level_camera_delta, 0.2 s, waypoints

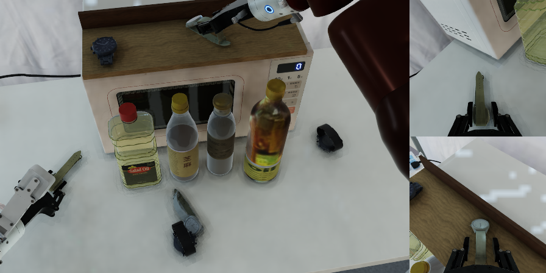R 11 514 647, -54 66 51, 68 -1 73, 38. L -315 792 476, 26 41 87, 78 44 -44, 30. Camera 833, 0 80 60, 100 0 0

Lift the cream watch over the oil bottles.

R500500500500500500501 L500500507499500495499
